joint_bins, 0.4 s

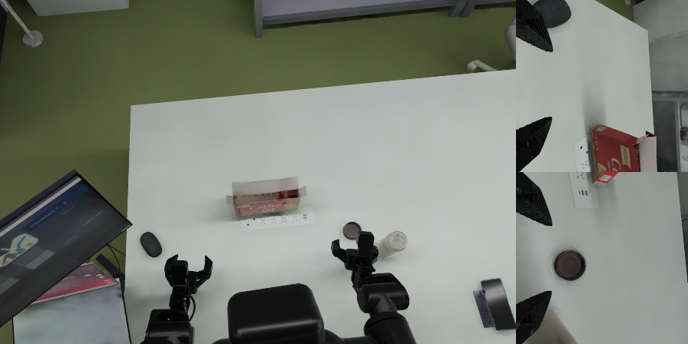R joints 24 -16 -3 -107 -31 35 -18, 357 -338 72, 64 -14 -75, -22 -98 -1, 95. L joints 31 9 0 -112 3 23 -4, 364 237 108, 79 -9 -60, -13 -99 -3, 95. Camera 70 10 1468, 39 -2 -92, -10 -99 -2

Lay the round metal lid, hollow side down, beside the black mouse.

107 126 130 152 121 130 121 255 128 128 128 128 128 128 128 255
